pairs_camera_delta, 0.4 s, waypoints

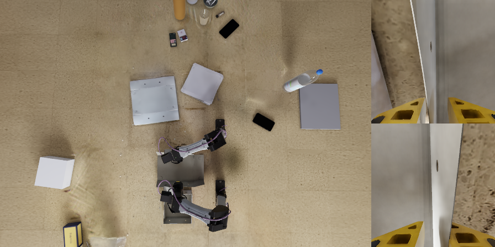R -50 224 1158, 1 22 97, 0 -97 22, 15. L -51 444 1138, 0 -7 100, 0 -100 -7, 18. Camera 1237, 0 -8 -100

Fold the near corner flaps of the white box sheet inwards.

R: position x=+0 y=-1 z=-1 rotation rx=+0.2 ry=-0.3 rz=+0.2 grip=-15 | L: position x=+91 y=-10 z=-2 rotation rx=+0.0 ry=+0.0 rz=-0.6 grip=+23
